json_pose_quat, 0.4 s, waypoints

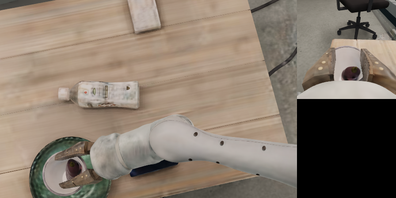R 396 147 159, 1 93 -38, 100 -1 0, 53. Camera 243 -11 1242, 24 -6 -97, -25 -97 0
{"arm": {"position": [0.396, 0.147, 0.159], "rotation": [0.393, -0.588, -0.585, -0.397], "gripper": 0.053}}

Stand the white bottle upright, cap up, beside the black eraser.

{"arm": {"position": [0.397, 0.126, 0.200], "rotation": [0.392, -0.590, -0.583, -0.398], "gripper": 0.054}}
